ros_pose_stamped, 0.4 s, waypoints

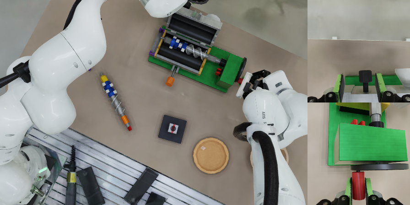R 600 -174 83, 24 51 -83, 95 5 31, 20. L 749 126 177, 21 1 -98, 6 -100 0, 50. Camera 275 16 1325, 10 5 -99, 44 -90 0
right_pose: {position: {x: 0.6001, y: -0.1742, z: 0.0831}, orientation: {x: -0.627, y: -0.721, z: -0.283, w: 0.079}}
right_gripper: {position: 0.0198}
left_pose: {position: {x: 0.7490, y: 0.1263, z: 0.1772}, orientation: {x: -0.994, y: -0.028, z: -0.104, w: 0.002}}
left_gripper: {position: 0.0498}

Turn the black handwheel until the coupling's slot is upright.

right_pose: {position: {x: 0.5986, y: -0.1737, z: 0.0763}, orientation: {x: -0.627, y: -0.722, z: -0.282, w: 0.080}}
right_gripper: {position: 0.0000}
left_pose: {position: {x: 0.7490, y: 0.1263, z: 0.1771}, orientation: {x: -0.994, y: -0.028, z: -0.104, w: 0.002}}
left_gripper: {position: 0.0500}
